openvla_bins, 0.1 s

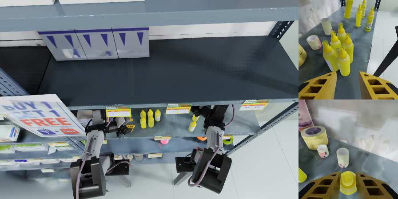R 236 7 952, -49 -53 69, 85 -45 25, 20. L -94 127 930, 86 -10 49, 37 79 -48, 31. Camera 984, -1 -52 -85

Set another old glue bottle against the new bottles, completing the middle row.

118 132 127 127 129 127 20 128 128 128 128 128 128 85
